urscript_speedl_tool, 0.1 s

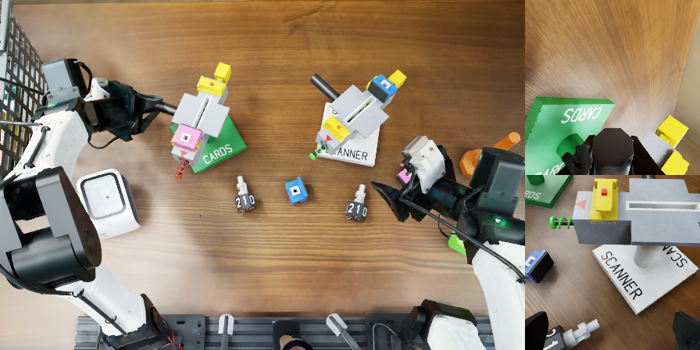R 229 766 252, -56 58 59, 72 -1 70, 83. L -228 809 409, 55 67 51, 24 -71 66, 20. Camera 906, -1 95 30, 100 1 0

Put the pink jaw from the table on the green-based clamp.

speedl(in_tool([-0.061, 0.063, -0.026, -0.10, 0.04, 0.01]), a=5) # right
rq_move(45) # right
speedl(in_tool([0.000, 0.000, 0.000, 0.00, 0.00, 0.00]), a=5) # left
rq_move(220) # left
